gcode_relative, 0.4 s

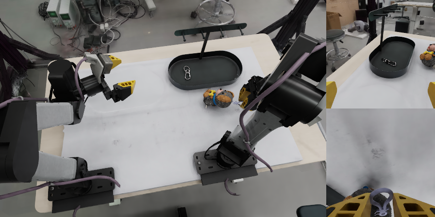R 166 -333 64, 3 43 -90, -98 19 6, 20. L 290 49 158, 38 -92 -12, -92 -39 2, 93. Camera -124 -2 696, 44 -8 -89, -17 -99 0

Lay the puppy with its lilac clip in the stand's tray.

T1 G91 G1 X37.3 Y-1.4 Z54.8 A10.4 B-2.3 C-7.7 S7.5
T2 G91 G1 X0.0 Y0.0 Z0.0 A0.0 B0.0 C0.0 S93.9
